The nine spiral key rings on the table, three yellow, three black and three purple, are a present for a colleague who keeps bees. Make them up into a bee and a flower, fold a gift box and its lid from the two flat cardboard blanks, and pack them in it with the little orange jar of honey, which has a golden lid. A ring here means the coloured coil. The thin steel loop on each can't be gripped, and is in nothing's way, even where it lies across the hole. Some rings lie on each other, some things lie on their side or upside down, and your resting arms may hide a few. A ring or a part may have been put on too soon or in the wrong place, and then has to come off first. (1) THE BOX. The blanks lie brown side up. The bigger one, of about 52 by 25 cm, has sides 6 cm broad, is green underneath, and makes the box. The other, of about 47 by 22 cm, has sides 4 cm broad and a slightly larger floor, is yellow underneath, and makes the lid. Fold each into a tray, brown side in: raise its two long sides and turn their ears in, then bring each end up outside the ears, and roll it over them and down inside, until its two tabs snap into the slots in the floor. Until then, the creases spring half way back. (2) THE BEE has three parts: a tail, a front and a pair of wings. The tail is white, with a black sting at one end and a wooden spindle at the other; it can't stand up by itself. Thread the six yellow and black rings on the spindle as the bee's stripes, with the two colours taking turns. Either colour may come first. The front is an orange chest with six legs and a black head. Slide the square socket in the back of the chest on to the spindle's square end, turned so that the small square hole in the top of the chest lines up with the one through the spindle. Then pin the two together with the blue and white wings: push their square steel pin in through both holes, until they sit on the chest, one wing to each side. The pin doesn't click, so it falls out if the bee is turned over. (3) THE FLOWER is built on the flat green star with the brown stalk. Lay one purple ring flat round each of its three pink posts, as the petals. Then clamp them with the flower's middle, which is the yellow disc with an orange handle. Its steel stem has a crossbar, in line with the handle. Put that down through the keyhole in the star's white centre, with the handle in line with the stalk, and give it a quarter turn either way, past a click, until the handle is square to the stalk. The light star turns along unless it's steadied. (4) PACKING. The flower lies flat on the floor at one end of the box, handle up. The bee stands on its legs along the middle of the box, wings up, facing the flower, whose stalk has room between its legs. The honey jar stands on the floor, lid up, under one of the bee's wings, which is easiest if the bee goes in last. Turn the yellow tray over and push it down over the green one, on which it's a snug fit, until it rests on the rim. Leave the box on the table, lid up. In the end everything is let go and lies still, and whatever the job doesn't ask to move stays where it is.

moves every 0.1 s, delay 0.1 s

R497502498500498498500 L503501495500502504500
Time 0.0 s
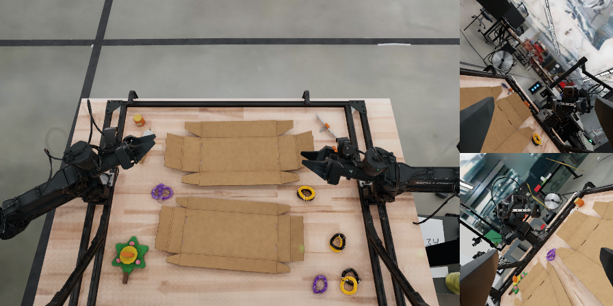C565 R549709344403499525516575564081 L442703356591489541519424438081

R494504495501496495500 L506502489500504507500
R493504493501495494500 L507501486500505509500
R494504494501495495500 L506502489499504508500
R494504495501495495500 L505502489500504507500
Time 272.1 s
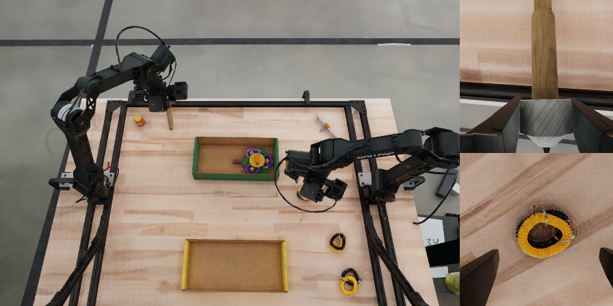C565 R562748333498600492414502551080 L447734419521595525403522497036

L560405548531481467490
L555394535528483462490
L547388522525486460490
L538387510521489459490
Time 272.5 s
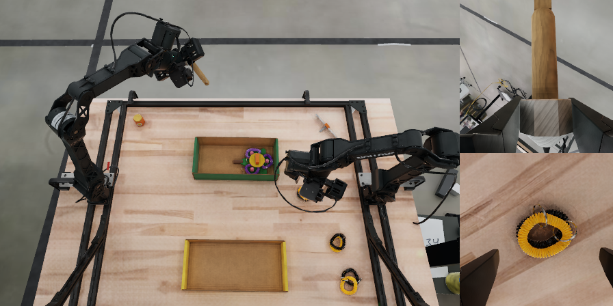C565 R562748333498600492414502551080 L469695434548558566427568493036

L528391500517492461490
L519402492514495464490
L511420488510498469490
L505439488508499477490
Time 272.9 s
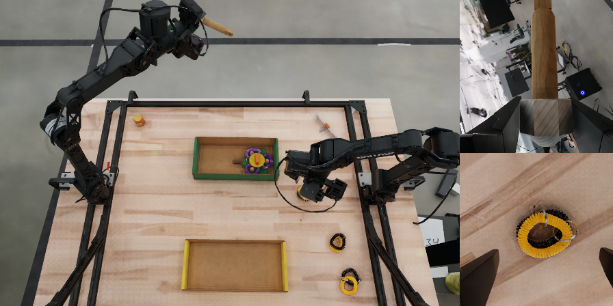C565 R562748333498600492414502551080 L479656433561515578469595506036

L501464492504500486490
L500485496502500494490
hold
hold
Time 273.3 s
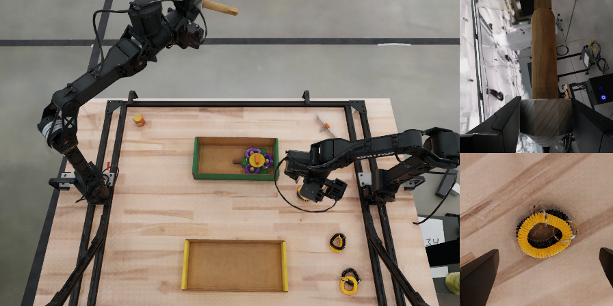C565 R562748333498600492414502551080 L479647431561505579481598509036

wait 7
L502501500
L508505497498501498490
L517510494496503494490
L526518489493505492490
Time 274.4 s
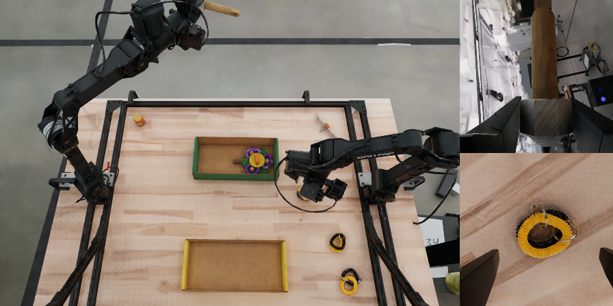C565 R562748333498600492414502551080 L482648430563505578484598507036

L534525485491507490490
L540530479489509488490
L544535474487510486490
L547538467485511485490
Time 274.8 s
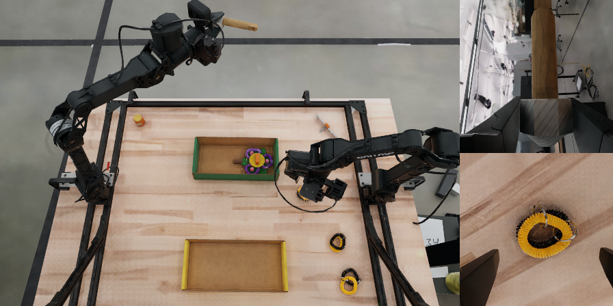C565 R562748333498600492414502551080 L497660422571504570500600494036

L548542460483512485490
L547545453481513485490
L545549446479513485490
L542550440477514485490
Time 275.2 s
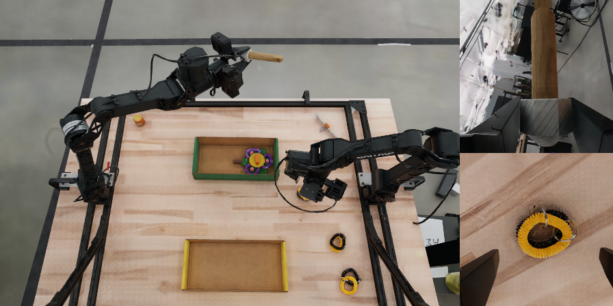C565 R562748333498600492414502551080 L516677404583505556517593467036

L537551435476514485490
L531551431475514486490
L524550428475514488490
L517548426474515490490
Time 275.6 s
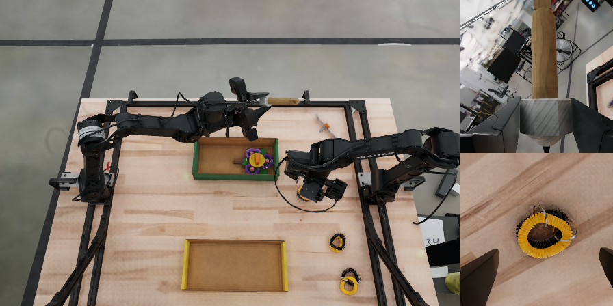C565 R562748333498600492414502551080 L528698376593504538524572434036

L511546427474515491490
L504543430474514492490
L498541432475513494490
L493537436476512495490
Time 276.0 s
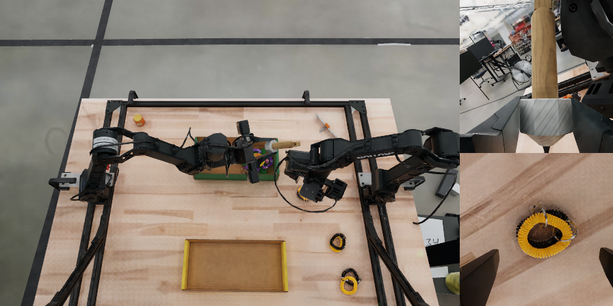C565 R563748332498600492414503550080 L530713350598502522519540410036

L489535439478512497490
R499500502 L487535437481515499462
R498500502 L486530441483515500460
L486521458485510500460
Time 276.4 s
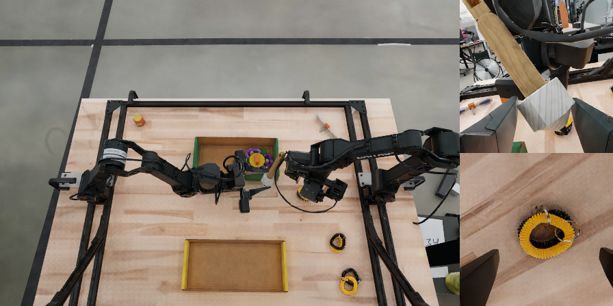C565 R562748333498600492414502551080 L525727325600503502501514401041

L488515473488505500460
L491511480491504500490
L494507489495503500490
L497503497
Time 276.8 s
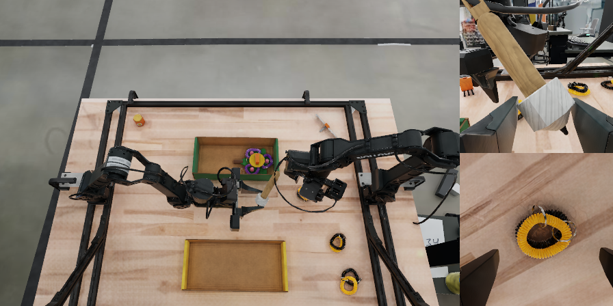C565 R562748333498600492414502551080 L521731317600503497497501400041

hold
hold
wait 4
R495483500496506500500
R488466500492512501500
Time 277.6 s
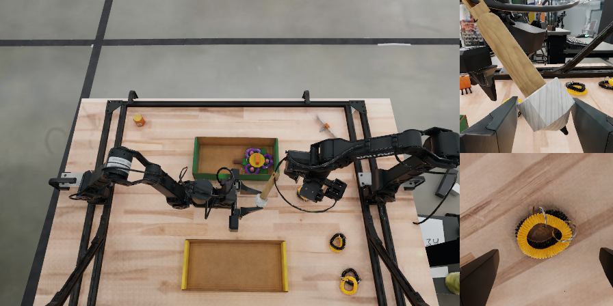C565 R561747333497600491415502553080 L521731317600503496496500400041

R484461500490515501500
R484465500489515500500
R482470500489515500500
R482472500489515500500
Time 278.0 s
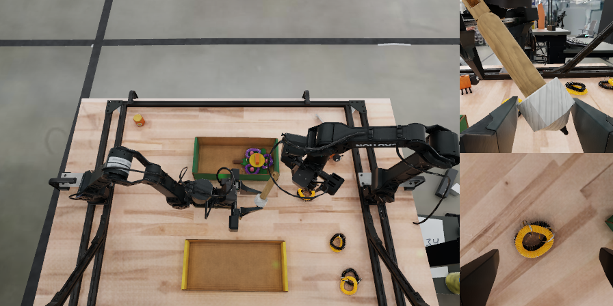C565 R555732332494597477428511569080 L521731317600503496496500400041

R480476501489515500500
R479478500489514499500
R479479501489514499500
R479480501489514499500
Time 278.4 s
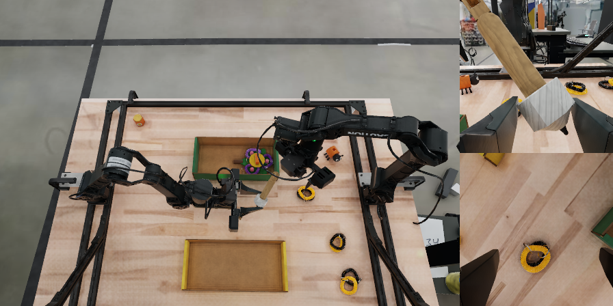C565 R546723333489593465444523579080 L521731317600503496496500400041

R478481500489514499500
R477482500488514499500
R478482500488514498500
R478481501488514498500
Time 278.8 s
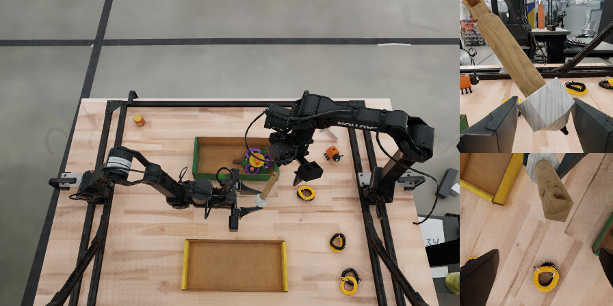C565 R537716333482587454461537584080 L521731317600503496496500400041

R479479501488514498500
R479477501488513498500
R488486500492508499500
R496495500497503500500
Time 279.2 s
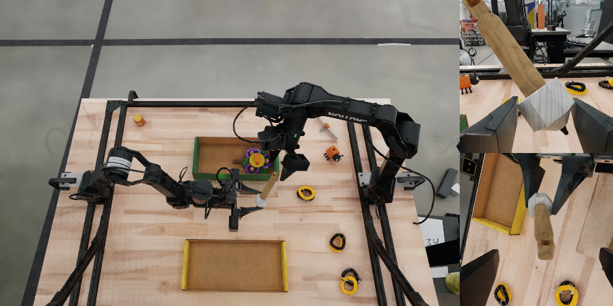C565 R530709333476580445477550583080 L521731317600503496496500400041

hold
hold
hold
hold
R499505496500500500488
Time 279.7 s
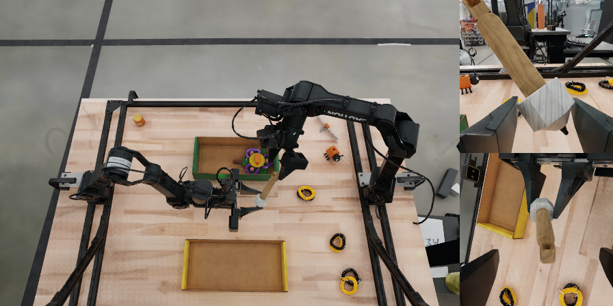C565 R530709333476580445477550583080 L521731317600503496496500400041

R497510493500500500488
R496512492500500500480
R496512492499500500487
R497512492500500500480
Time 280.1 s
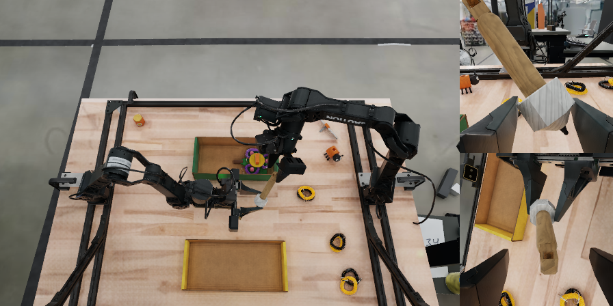C565 R528713330476580445476550583057 L521731317600503496496500400041

R496512491500501500487
R496510492500501500488
R497509493500500500495
R498507495
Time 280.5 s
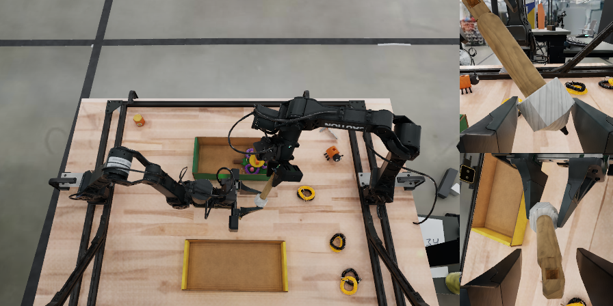C565 R527717327476580445477550583041 L521731317600503496496500400041

R499504497
R499503498
R498504498
R499504497
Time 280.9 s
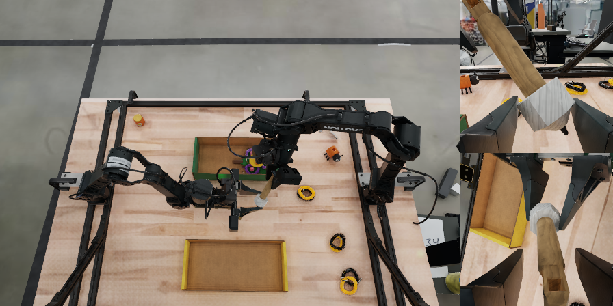C565 R527719326475580445476550583040 L521731317600503496496500400041

R499504497
R499505497
R498504498
R499502499499500500460
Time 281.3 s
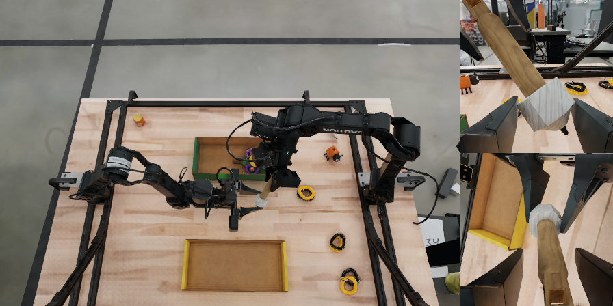C565 R526720325475580445476550583040 L521731317600503496496500400041

R500500500499500500460
R500500500500500500473
R500500500500500500481
R500500499500500500481
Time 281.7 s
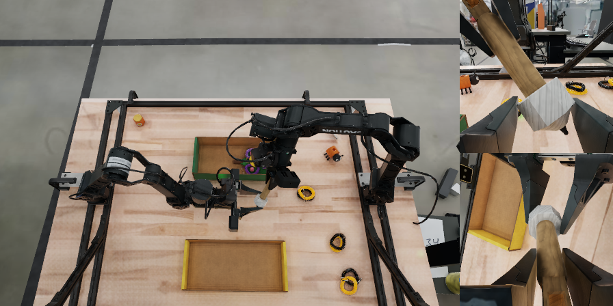C565 R526721325475580445476550583020 L521731317600503496496500400041

R500500500500501500481
hold
hold
hold
hold
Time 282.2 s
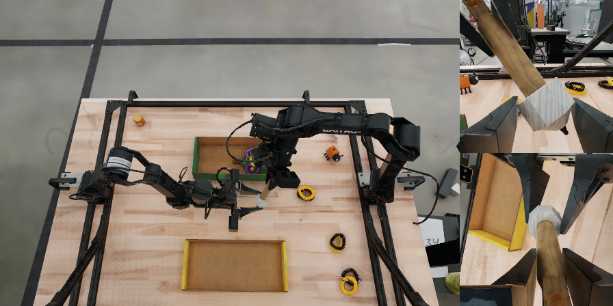C565 R526721325475579445476550583020 L521731317600503496496500400041

L500500499500500500521
L500500500500500500521
L500500500500500500519
hold
hold
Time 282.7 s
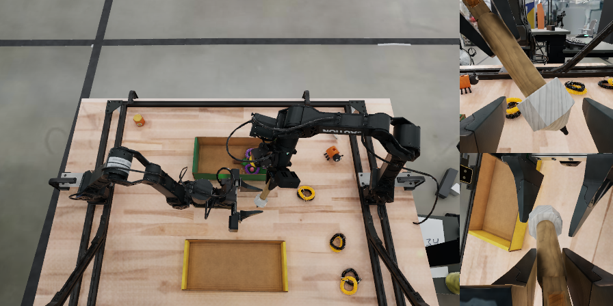C565 R526721325475579445477551583020 L521731317600503496496500400061

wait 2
R500499497506503501490
R500498494512507501490
R500498496509505501490
R500499496508505501490
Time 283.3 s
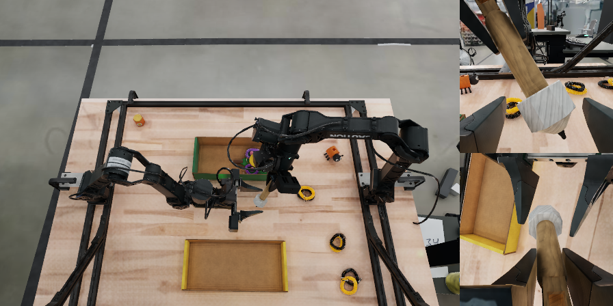C565 R526720323471585455482541589020 L521731317600503496496500400061

R500500496509505501490
R500499495509505500490
R500499496508505500490
R500500496508505501490
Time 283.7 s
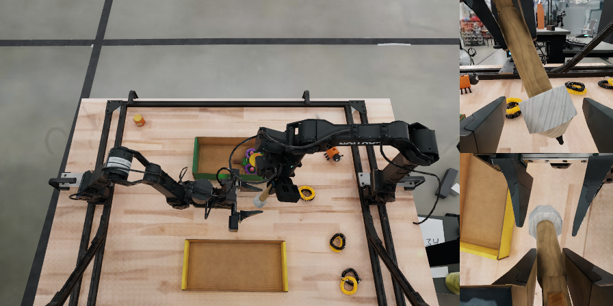C565 R526720322468589467486530594020 L521731317600503496496500400061

R500500496508505501490
R500499497507504501490
R500500498507504501490
R500500496507505500490
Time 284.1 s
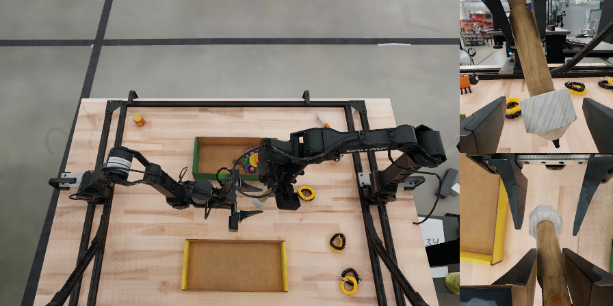C565 R526720320465591478492520598020 L521731317600503496496500400061

R499501496508505500490
R499500496508504501490
R500500497508504501490
R500501496508505501490
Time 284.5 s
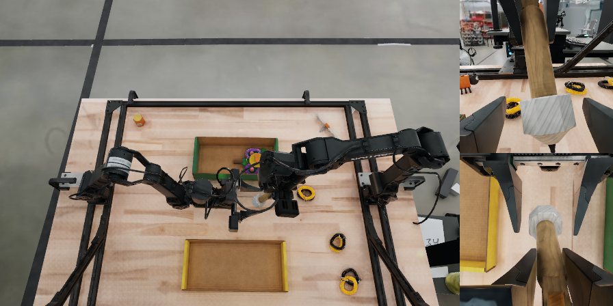C565 R526720318464593490497509600020 L521731317600503496496500400061

R499501496508505501490
R499501497507504500490
R500500499504503500490
hold
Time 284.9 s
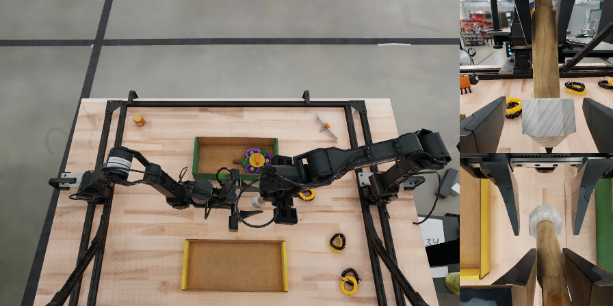C565 R526720317463593501502500600020 L521731317600503496496500400061

hold
hold
hold
L500500499500500500485
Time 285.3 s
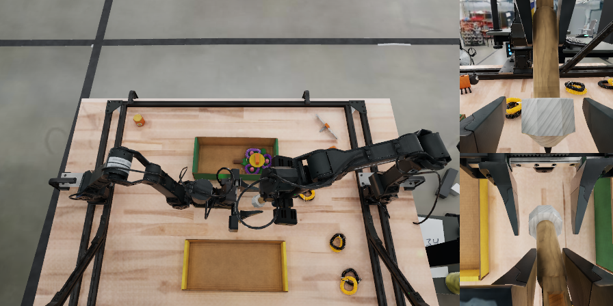C565 R526720317463593501503500600020 L521731317600503496496500400061

L500500499500501501485
L500500500500500501460
L500499500500500500460
L500499499500500500463
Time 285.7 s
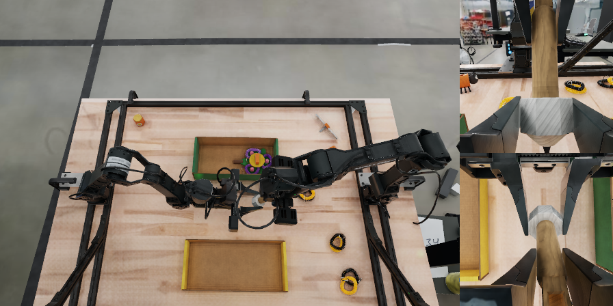C565 R526720317462593501503500600020 L521731317600504496496500400036

L500500499500500500464
L500499500500500500464
hold
hold
hold
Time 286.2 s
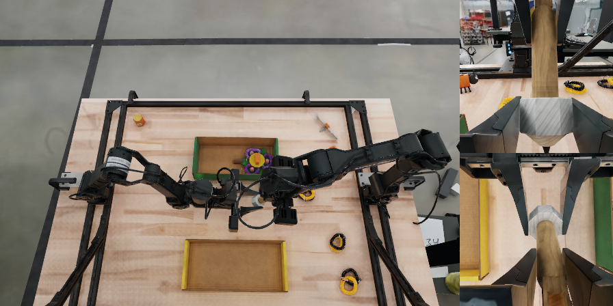C565 R526720317462593501503500600020 L521731317600504496496500400036

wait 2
R499500500500500500521
R500500500500500500521
R500500500500499500518
hold
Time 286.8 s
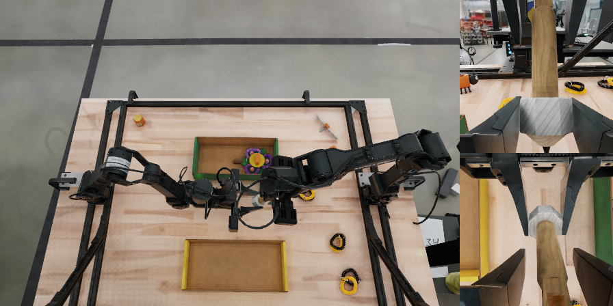C565 R526720317462593501503500600039 L521731317600504496496500400036

hold
hold
hold
R505489499
R510478499
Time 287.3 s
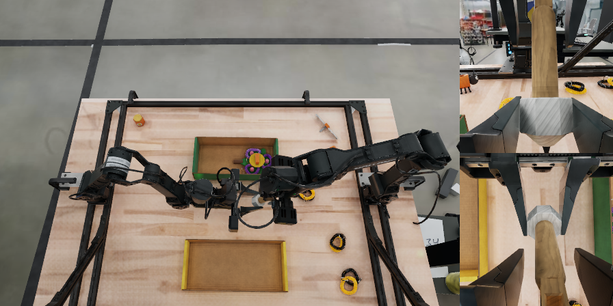C565 R526719317463593501503500600039 L521731317600504496496500400036

R510473499500500500540
R509475500500500500540
R506486500500500500529
R502494500500500501509
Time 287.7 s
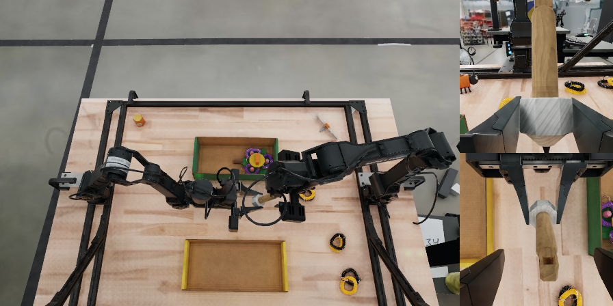C565 R530710317463593501502500600079 L521731317600504496496500400036

hold
hold
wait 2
R515486503498503496500
R531474507497505491500
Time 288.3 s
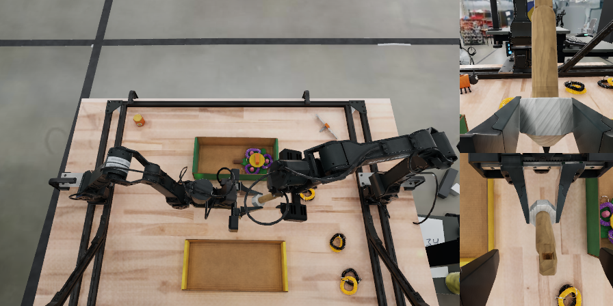C565 R531709317463593501503500600080 L521731317600504496496500400036

R534489510497506490500
R529513510497505491500
R523523509498505492500
R519526508498504494500
